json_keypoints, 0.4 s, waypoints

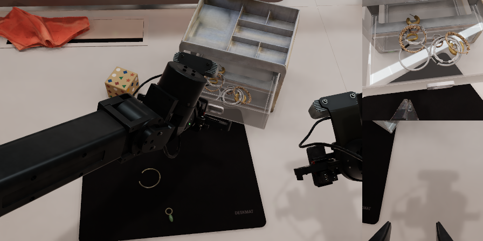R 292 -257 161, 48 11 -87, 23 -97 1, 38. L 426 -42 142, 69 -31 -66, -41 -91 -1, 0. Camera 0 -13 713, 56 -1 -83, -2 -100 -1
{"right": {"points": [234.6, -270.2, 265.7, 285.8, -229.5, 161.1, 298.8, -285.5, 161.5]}, "left": {"points": [343.3, -4.5, 220.6, 421.8, -50.7, 141.8, 430.1, -32.5, 141.9]}}

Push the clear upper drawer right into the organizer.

{"right": {"points": [234.6, -270.4, 265.8, 285.7, -229.7, 161.2, 298.7, -285.3, 161.5]}, "left": {"points": [341.5, -3.3, 202.5, 420.3, -51.9, 125.5, 428.9, -33.9, 125.5]}}
